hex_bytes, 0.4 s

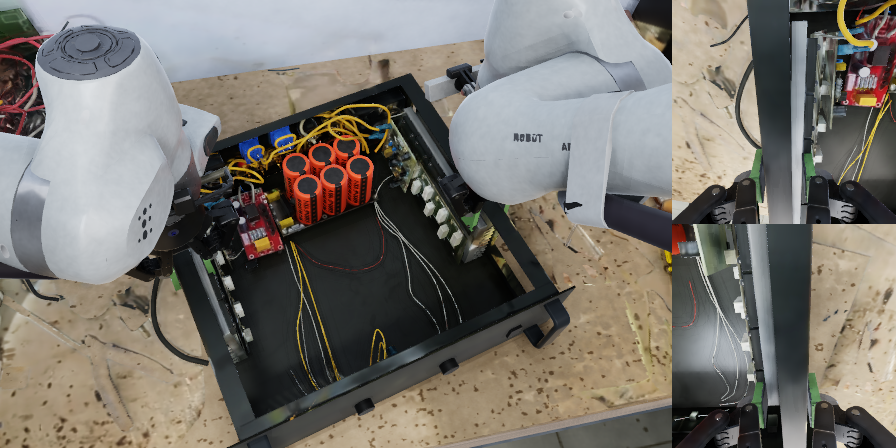R 184 665 390, 2 100 -6, 91 0 42, 37. L -169 655 306, 0 100 -1, 90 1 44, 34. Camera 771, 0 87 49, 100 0 0

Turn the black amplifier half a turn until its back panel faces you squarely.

8288067F07FF7E3803FFD7E78017F07FE7EC803FFB
